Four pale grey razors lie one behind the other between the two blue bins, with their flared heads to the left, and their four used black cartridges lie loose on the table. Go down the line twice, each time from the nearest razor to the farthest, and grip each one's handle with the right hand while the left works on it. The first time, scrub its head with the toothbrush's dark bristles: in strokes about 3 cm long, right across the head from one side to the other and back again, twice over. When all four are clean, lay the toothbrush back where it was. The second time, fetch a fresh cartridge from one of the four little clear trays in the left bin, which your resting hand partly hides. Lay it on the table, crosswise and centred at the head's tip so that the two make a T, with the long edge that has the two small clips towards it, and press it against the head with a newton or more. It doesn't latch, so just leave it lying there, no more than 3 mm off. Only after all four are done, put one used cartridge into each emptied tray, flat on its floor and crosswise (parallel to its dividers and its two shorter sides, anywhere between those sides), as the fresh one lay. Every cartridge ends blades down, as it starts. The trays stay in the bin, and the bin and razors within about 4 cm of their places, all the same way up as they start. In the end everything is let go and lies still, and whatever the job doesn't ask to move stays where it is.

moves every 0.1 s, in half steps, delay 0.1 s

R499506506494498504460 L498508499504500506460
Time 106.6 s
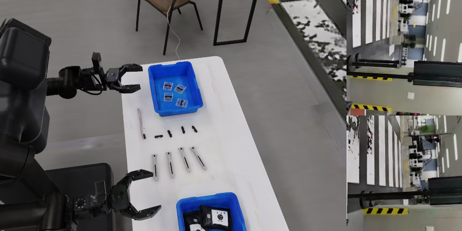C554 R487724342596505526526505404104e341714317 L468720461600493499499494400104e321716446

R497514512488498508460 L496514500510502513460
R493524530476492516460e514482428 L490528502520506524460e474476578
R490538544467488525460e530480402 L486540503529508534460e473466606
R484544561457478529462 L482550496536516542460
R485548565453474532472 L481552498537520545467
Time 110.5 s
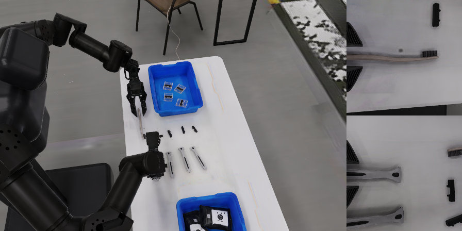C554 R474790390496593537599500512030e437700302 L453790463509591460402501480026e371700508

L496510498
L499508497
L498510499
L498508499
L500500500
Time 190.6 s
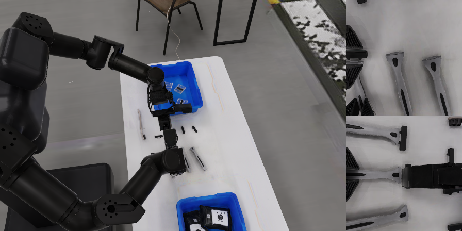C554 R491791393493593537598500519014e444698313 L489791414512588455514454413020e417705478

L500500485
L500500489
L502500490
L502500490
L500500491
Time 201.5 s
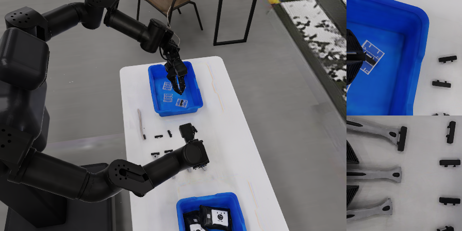C554 R508791400488593535595500532029e451695336 L502769481519596479405512471011e413675504

L493456381503584479490e500502500
L494472384501584477490e508512491
L490506378500582476490
L494528384500578474490
L488566392503574473490
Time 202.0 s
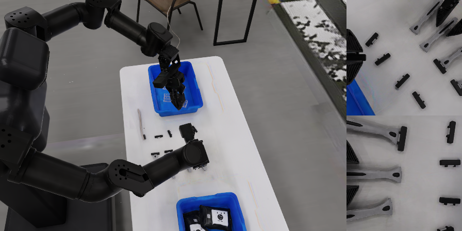C554 R508791400488593535595500532029e451695336 L501763447519592465421535550011e417676500

L491586396503574473490
L486592407503566477490
L494584423503554477490e539542425
L497560451503536484490e523532447
L495538463500522491490
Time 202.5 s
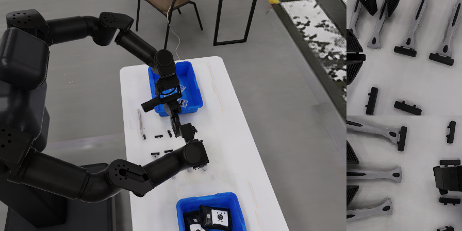C554 R508791400488593535595500532029e451695336 L499782426519589458465546581011e427683487

L503514488500510496490
L497506497
hold
hold
hold
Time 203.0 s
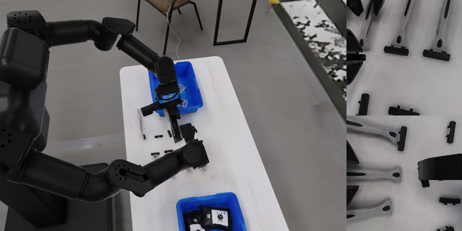C554 R508791400488593535595500532029e451695336 L499785423518588457472547584011e428685482

R500500500500500500470 L502502496
R500500500500500500470 L502504496
R500500500500500500479 L503510493
R500500500500500500487 L501518492
R500500500500500500487 L500522489
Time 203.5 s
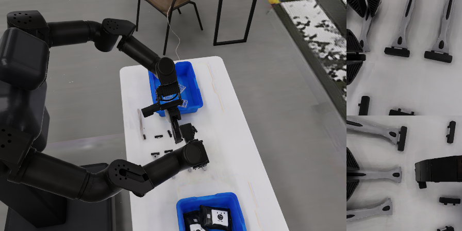C554 R508791400488593535595500532014e451695336 L500787422518588456472547583011e429686480

R500500500500500500487 L501522492
L501516494500502500490
L500510496
L500506500
hold
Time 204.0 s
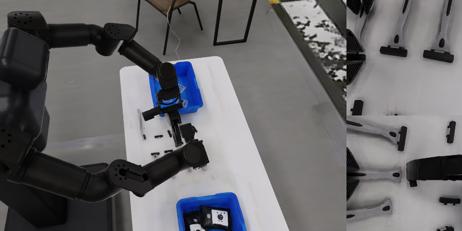C554 R508791400488593535595500532014e451695336 L500790420518588456472547584011e430688477

hold
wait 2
L498500499500500500514
L501500498500500500511
L500500500500500500509
hold
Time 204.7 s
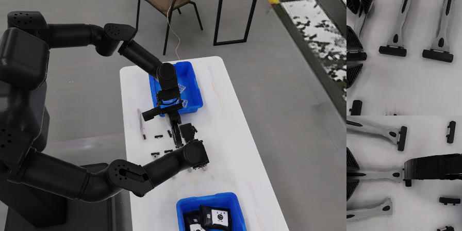C554 R508791400488593535595500532014e451695336 L500790420518588456472547584020e430688477

hold
hold
hold
L503502499500502500500
L503504497
L507502494503502499500
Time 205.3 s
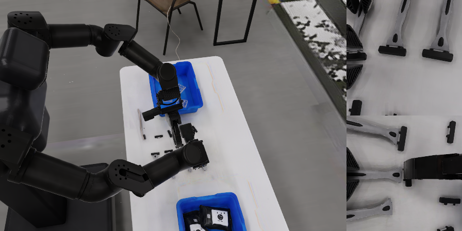C554 R508791400488593535595500532014e451695336 L500790420517588456473548584021e431688476

L506502492
L507502488
L507502488
L504502491
L504502491
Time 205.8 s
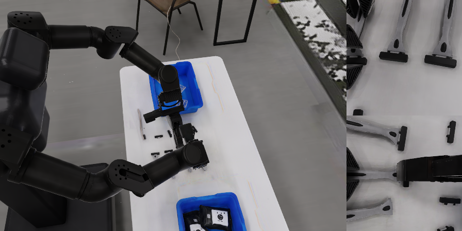C554 R508791399488593535595500532014e451695336 L502790418517588457474547585022e432688473

L501502492
L501502494
L501502494
L501502494
L501502494
L501502494
L499502493
L501502494
R497500501502500501517 L500502496
R497500501502500501517 L500502496
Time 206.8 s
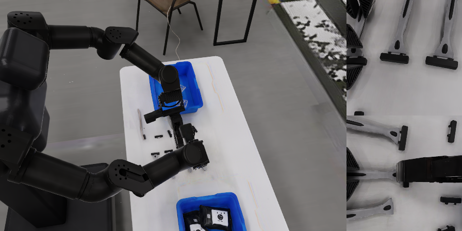C554 R508791399488593535595500532015e451695336 L502790418517589457474546585022e432688472

R500500500500500500514 L498500499
R506498496498500499506 L497498503
R506492496 L495484515
R506484496 L499470523501496503500
R507472494 L506442542506484507500
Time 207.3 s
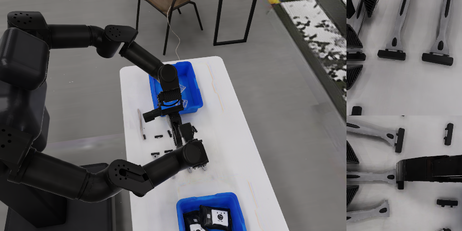C554 R507790401487593536594500533029e451694335 L500789421516589458472545585022e430686477

R508464492 L508424556510476513500
R507468494 L512408582512466516500
R509476495 L514402598518458519500
R507486494 L514412613522450519500
R507492494 L512424612522448519500
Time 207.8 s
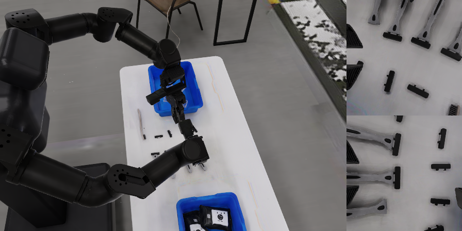C554 R507784400487593535594500533029e452693331 L502769444512597477438525574022e426679490

R507496494 L511454620523444517500e478488530
R508498492 L514476628527442514500e486500516
R507498494 L507526614524446510500
R507498494 L506560601523452508500
R508498492 L500586574517464505500
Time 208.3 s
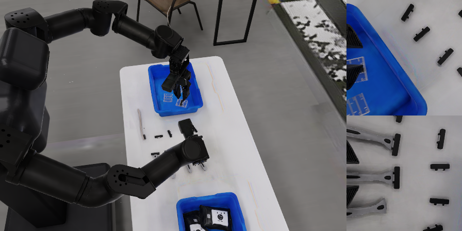C554 R507784400487593535594500534029e452692331 L504768474505600503408504539022e423678493

R508496492 L501592553512476503500
R507496494 L498572534507484503500
R507498494 L496548524505490502500
R507498494 L501520512
R509498495 L500508504
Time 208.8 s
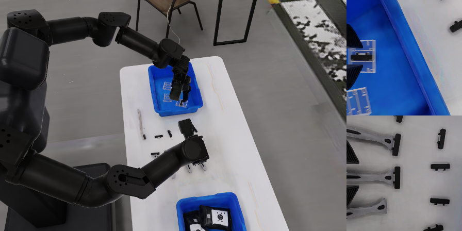C554 R507784400487593535594500534029e452692330 L504783482503599510404500527022e426684487

R509498495
R506496496
R505496498
R506496496
R507496494
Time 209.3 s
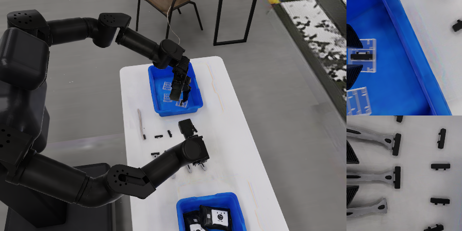C554 R507784400488593535594500533029e452692331 L504783482503599510404500527022e426684487

R506496496
R507496494
R507496494
R507496494
R507496494
R507498494
R507498494
R506498496
R506498496
R506498496
R506498496
R506498496
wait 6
R514500502501498492500 L501508503
R529500504501496483500 L502516505
R550500505502492470500 L499528506
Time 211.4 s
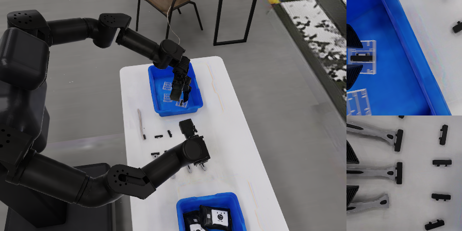C554 R511784400493593536594494534029e452692330 L505784482503599510404501527022e427685485

R566500503502488461500 L498534505
R556502501498490469500 L496528505
R540502498499492478500 L496520505
R520502500499496488500 L498512504
R505504498 L497510501
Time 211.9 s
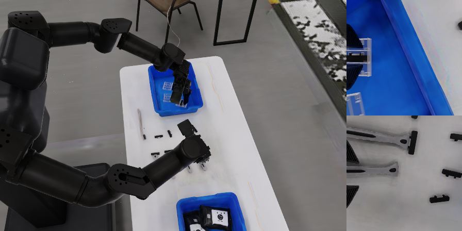C554 R523783401512592537587473541029e452692330 L505790483503599510404500527022e428687481

L497506501
L497504501
hold
hold
hold
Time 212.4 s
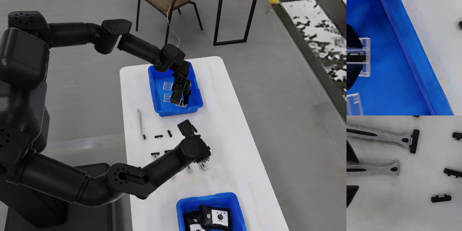C554 R523784401512592536587472541029e452692331 L505791483503599510404500527022e428688481

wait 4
R498508499501498498500 L500500500500500500478
R499516497503496499500 L500500500500500500478
R497528497503496499500 L500500500500500500486
R498536495501498498500 L500502500500500500490
R495532498 L500496500500500500490
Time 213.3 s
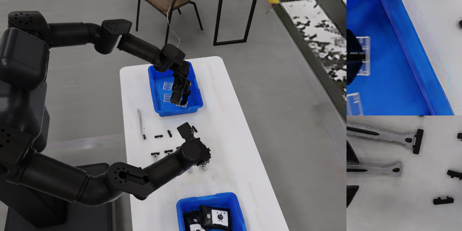C554 R524787401513592538586470542029e452693332 L505791483503599510404500527012e428687481

R496522498 L500490500500500500490
R498510499 L501466494498502499490
R497504501 L505442489498504499490
L509412474495510496490
L511394459492514494490
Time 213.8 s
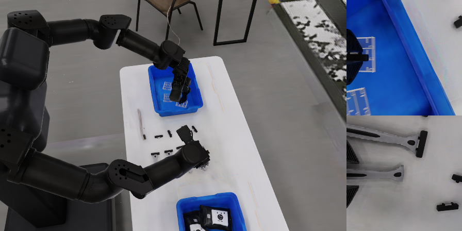C554 R523790401513592538585470543029e451694335 L504783482503600509404500529012e426684486

L514394438486522492490
L516404418481530488490
L514440397479540484490
L518468384478546481490
L514508379480548480490
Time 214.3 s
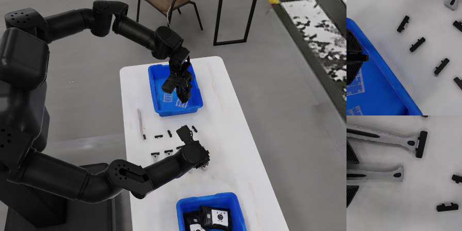C554 R523790401513592538585470543029e451694335 L508763459514599490419517556012e424678493

L516534378479546478490e511538470
L509568390483542479490e511550459
L508584397484536478490
L506580415489530480490
L502574431491526485490
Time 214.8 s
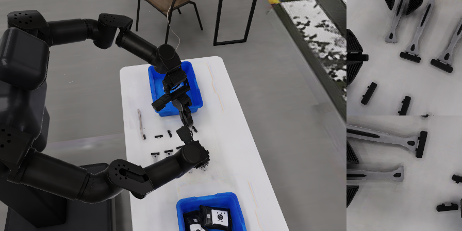C554 R523790401513592538585470543029e451694335 L512776433526591470448540575012e427685485

L504550456494516489490
L501534477497508492490
L505514493
L502506496
hold
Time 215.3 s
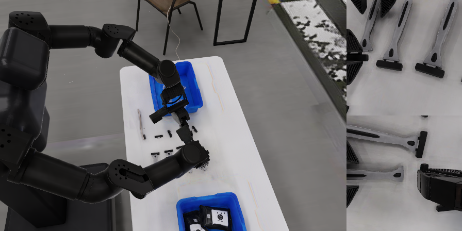C554 R523790401513592538585470543029e451694335 L512786423530588462460547579012e429690477

hold
hold
R500500500500500500470 L503504499
R500500500500500500470 L503508497
R500500500500500500479 L505516493502502501490
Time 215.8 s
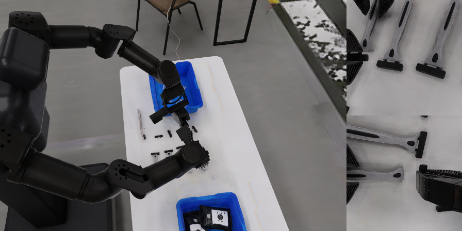C554 R523791401513592538585470543014e451694335 L513786423530588462460547579012e429690476

R501500498500500500486 L504524491
R500500500500500500486 L505520493
R501500498500500500486 L503516499
L502508501
hold
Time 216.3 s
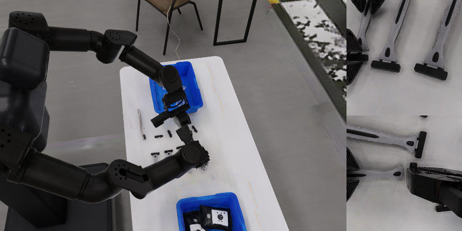C554 R523791401513592538585470543014e451694335 L514791421529588463461547579012e431691470

hold
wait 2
L500498500499500502514
L500498500500500500510
L499500502500500500508
L498502504
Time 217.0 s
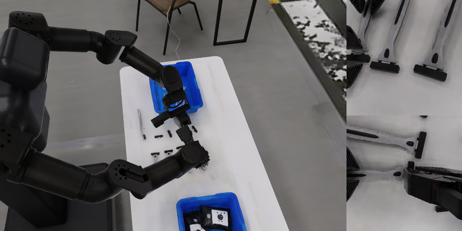C554 R523791401513592538585470543014e451694335 L514790421529588462461547579020e431691470

L498502504
hold
hold
L499500502501504498500
L501500498502508496500
L502500495503506499500
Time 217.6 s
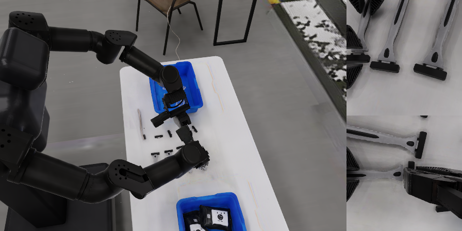C554 R523791401513592538585470543014e451694335 L514790421529588462464547580020e432691469

L504500491503504499500
L505500489
L507500490
L506500492
L503500493
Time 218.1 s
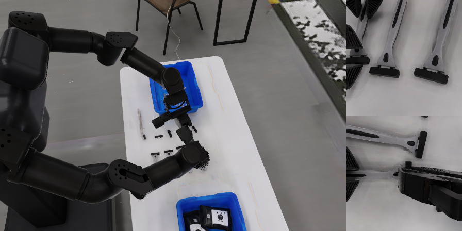C554 R523791401513592538585470543014e451694335 L515790419529588462465547581021e433691466

L501500494
R498500504 L501500494
L500500496
L500500496
R498500504
R498500504
R498500504 L500500496
R498500504 L500500496
R498500504
R498498504
R498498504
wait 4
R499500502500498500516 L499500497
R499500502500498500516
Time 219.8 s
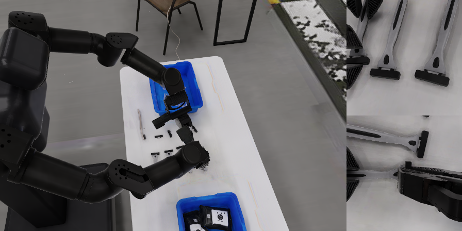C554 R523791400513592538585470543015e451694335 L515790418529588462465546581021e433691466

R499500502500500500514 L497500501
R502502495500502500506 L496498505
R503496493 L494488513499496502500
R504492491 L495476517500492504500
R502478486497504501500 L493466521498478514500
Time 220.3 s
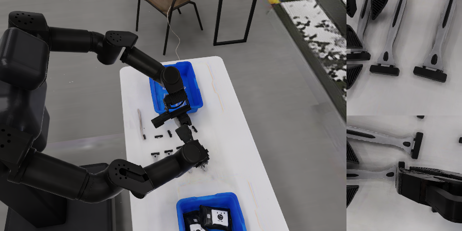C554 R522790402512592538585470544029e451694332 L514789421528589464462545581021e432691470

R500466485499504502500 L492462523499464522500
R486448468500510509500 L490470533501446529500
R468440449502516516500 L483478534502434536500
R450430426501522522500 L480486535504428537500
R434428412501528527500 L484490537507426534500
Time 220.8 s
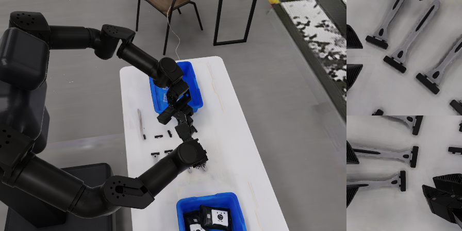C554 R516779395506593537591479537029e450691320 L511783430518595477421529555021e428691477

R436434413501526527500 L481500538511424531500
R439442421500524524500 L483502534512422527500
R459460443499518517500 L484506528513432521500e508518456
R476474461500510511500 L488508527514440517500e512514448
R491488481500506504500 L490510522510456511500
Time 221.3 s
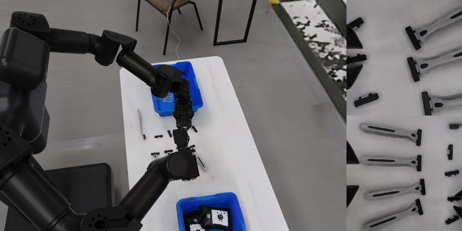C554 R501766378494592538598498519029e445685299 L506784440504600496400503495021e429694471

R501496487 L495504515507472505500
R504500495 L500500511503486503500
R506502492
R506502492
R506502492 L502496501
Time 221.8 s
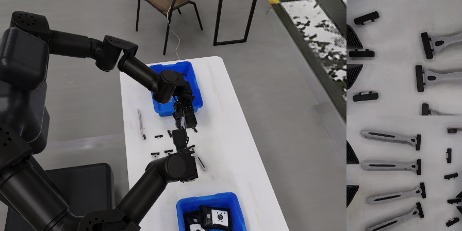C554 R500765377493592538598500518029e445684297 L505785443499600501403500477021e431695465

R508500492 L502496501
R508500492
R504500495
R504500495
R504500495
R504500495
R504500495
R504500495
R503500497
hold
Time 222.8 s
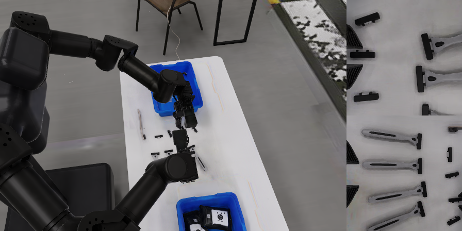C554 R500765376494592538599499517029e444684297 L505785443499600500403500477021e431695465

hold
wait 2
L503508499
L504516500
L504528500
L502536501500498500500
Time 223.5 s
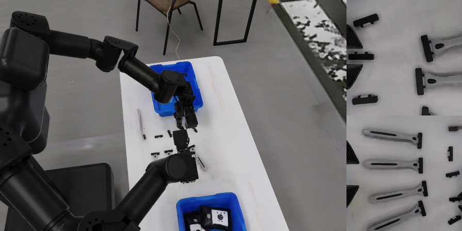C554 R501765376494592538599499517029e444684297 L507787443500600500403500478021e431695464

L496530500
L496522500
L499514497
L496512498
L498508499
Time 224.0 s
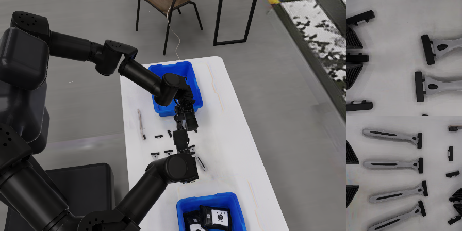C554 R501765376494592538599499517029e444684297 L506792443500600500403500477021e431696460

L498506499
L499504497
L499504497
L499504497
L499504497
L497502497
L497502497
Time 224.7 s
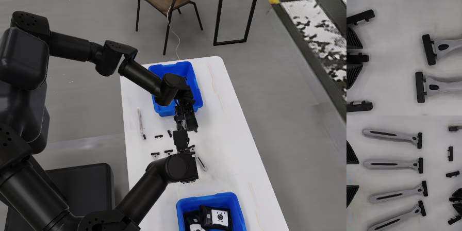C554 R501765376494592538599499517029e444684297 L506792443500600500403500477021e431696460

L498504499
L497504501
L497504501
L498504499
L498504499
L498504499
L499502497
L499502497
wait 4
L498502499500500500479
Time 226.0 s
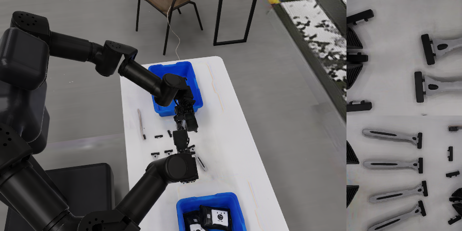C554 R501765376494592538599499517029e444684297 L506792443500600500403500477021e431696460

L498502499500500500479
L498502499500500500486
L497502501500500500490
L497504501500500500490
L497502501500500500490
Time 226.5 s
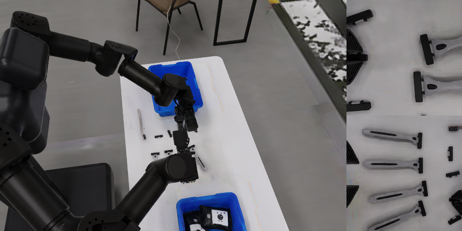C554 R501765376494592538599499517029e444684297 L507792442500600500403500477012e431697460

hold
L497502501
L497496503
L498490504
L499462506
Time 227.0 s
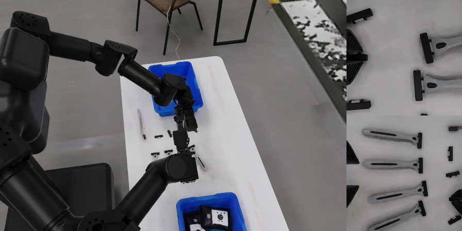C554 R501765376494592538599499517029e444684297 L506792442500600500403500477012e431696462

L503436508503502499490
L510402517503508497490
L506382520503512497490
L506386551507518494490
L505402568511526496490
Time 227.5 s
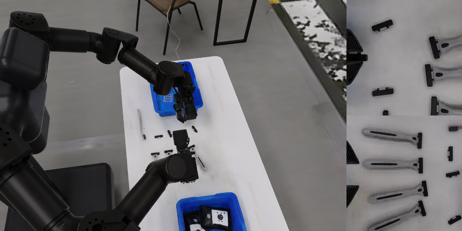C554 R501765376494592538599499517029e444684297 L506770448500600502401501484012e429689475

L501444598516536498490
L500474614519544497490
L493524615518538499490
L496554603515534500490
L494580578513524501490
